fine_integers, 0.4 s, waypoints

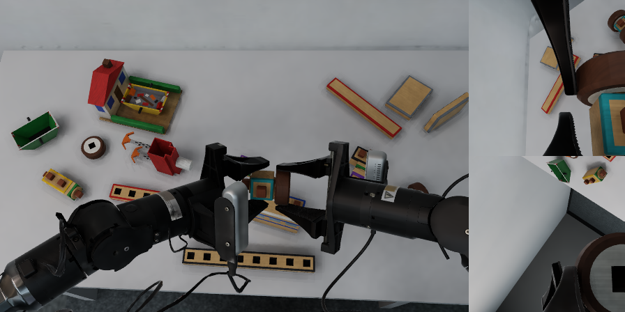R 202 -44 299, 35 84 -41, -81 5 -59, 51. L 208 -6 296, 44 -77 -46, -69 4 -73, 57. Camera 1 -6 849, 41 6 -91, 1 -100 -6
20238,-4397,29937,-16143,11835,3090,5095,20792,-553,29620,14136,-22332,16058,5715

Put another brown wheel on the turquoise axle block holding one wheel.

20109,-4276,30146,-16098,11756,3222,879,20133,542,30166,14152,-22398,15969,5778
